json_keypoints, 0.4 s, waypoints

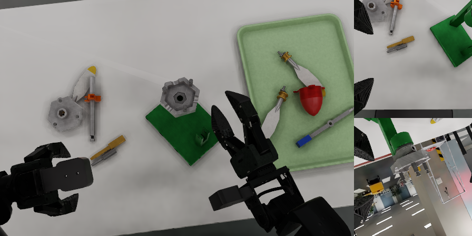R 457 -68 163, 94 34 -2, 16 -39 91, 60. L 333 248 134, 23 -27 -93, -97 -12 -21, 75. Camera 151 55 1082, 28 -3 -96, -10 -99 0
{"right": {"points": [344.0, -108.5, 165.2, 450.5, -52.3, 126.5, 463.2, -83.1, 199.3]}, "left": {"points": [305.6, 281.3, 246.4, 287.4, 242.8, 124.6, 379.3, 253.9, 144.1]}}

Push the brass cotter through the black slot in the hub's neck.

{"right": {"points": [363.9, -135.3, 144.4, 477.6, -97.5, 103.8, 477.9, -97.4, 183.9]}, "left": {"points": [330.0, 272.4, 233.4, 324.1, 245.2, 113.9, 371.0, 228.7, 126.3]}}
